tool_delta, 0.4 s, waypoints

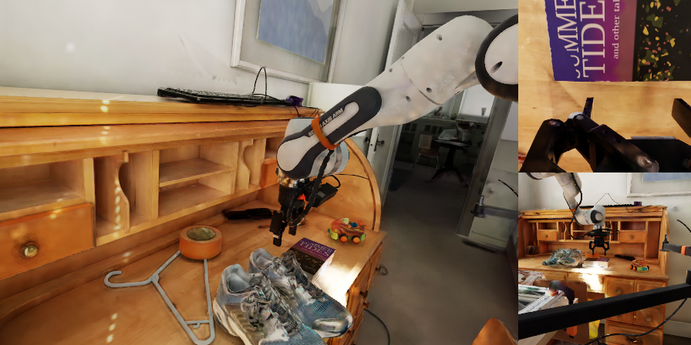R 113 392 765, -1 100 0, -55 -1 -83, 83. Camera 456, 3 26 97, 99 -10 0

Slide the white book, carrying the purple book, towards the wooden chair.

R490498549501500500501
